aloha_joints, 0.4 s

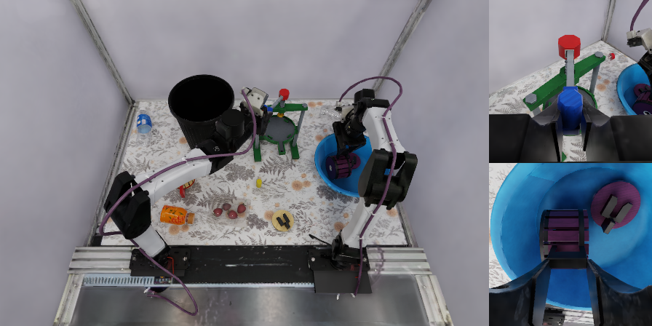R joints -9 109 96 -65 -6 -18, 374 -357 140, 23 6 -97, 18 -98 -1, 42. L joints -46 94 75 17 -9 -1, 388 -56 331, 80 -60 -2, -60 -80 1, 16. Camera -177 8 961, 51 1 -86, 1 -100 -1
[-0.810, 1.643, 1.312, 0.303, -0.165, -0.022, 0.18, -0.153, 1.898, 1.675, -1.130, -0.097, -0.319, 0.48]

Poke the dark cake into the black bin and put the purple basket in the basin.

[-0.815, 1.660, 1.323, 0.305, -0.184, -0.026, 0.00, -0.153, 1.898, 1.675, -1.130, -0.097, -0.319, 0.00]
